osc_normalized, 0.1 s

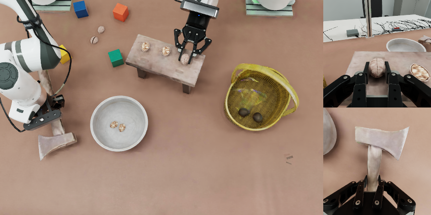R 583 -381 57, -2 -4 -100, 45 -89 2, 39. L 426 112 209, 91 -30 -28, -31 -95 0, 32. Camera 873 49 1033, -31 -2 -95, -3 100 -1

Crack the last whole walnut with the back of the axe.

[0.001, 0.000, -0.020, 0.000, 0.000, 0.000, 1.00, 0.000, 0.000, 0.000, 0.000, 0.000, 0.000, 1.00]
